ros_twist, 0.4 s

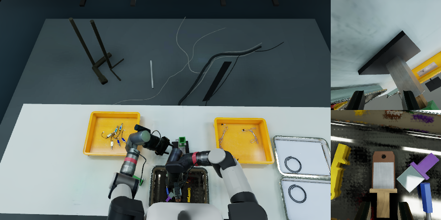R 161 18 24, -45 -8 -89, -13 99 -2, 29. L 383 60 70, -4 -69 -72, 75 -50 43, 44. Camera 30 56 1309, 45 3 -89, 3 -100 -2

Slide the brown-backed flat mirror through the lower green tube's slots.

right_twist: {linear: {x: -0.004, y: 0.000, z: -0.009}, angular: {x: -0.01, y: -0.01, z: 0.00}}
right_gripper: {position: 0.000}
left_twist: {linear: {x: 0.000, y: 0.000, z: 0.000}, angular: {x: 0.00, y: 0.00, z: 0.00}}
left_gripper: {position: 0.044}
